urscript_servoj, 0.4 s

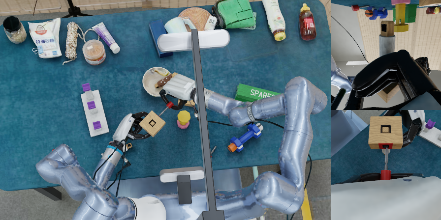R joints 72 -71 12 -103 -42 32 -24, 376 11 148, -33 40 -85, 72 69 4, 15, tips -5 98 111, -22 109 141, -25 79 89, -39 79 74, -58 82 68. L joints -43 -105 23 -81 66 96 -45, 315 74 117, -2 -100 5, 100 -2 7, 23, tips 3 97 119, 24 117 143, 24 77 86, 39 75 74, 56 75 66. Camera -133 70 1474, 35 -3 -94, -8 -100 0
servoj([1.2519, -1.2401, 0.2159, -1.8061, -0.7371, 0.5597, -0.4124]) # right
rq_move(216) # right
set_thumb([-0.005, 0.098, 0.111]) # right
set_index([-0.022, 0.109, 0.141]) # right
set_middle([-0.025, 0.079, 0.089]) # right
set_ring([-0.039, 0.079, 0.074]) # right
set_little([-0.058, 0.082, 0.068]) # right
servoj([-0.7579, -1.8295, 0.3963, -1.4114, 1.1594, 1.6777, -0.7775]) # left
rq_move(196) # left
set_thumb([0.003, 0.097, 0.119]) # left
set_index([0.024, 0.117, 0.143]) # left
set_middle([0.024, 0.077, 0.086]) # left
set_ring([0.039, 0.075, 0.074]) # left
set_little([0.056, 0.075, 0.066]) # left

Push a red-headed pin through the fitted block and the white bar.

servoj([1.3305, -1.2762, 0.1747, -1.8769, -0.6138, 0.6726, -0.4924]) # right
rq_move(255) # right
servoj([-0.7589, -1.8304, 0.3970, -1.4106, 1.1592, 1.6790, -0.7774]) # left
rq_move(255) # left
set_index([0.024, 0.116, 0.143]) # left
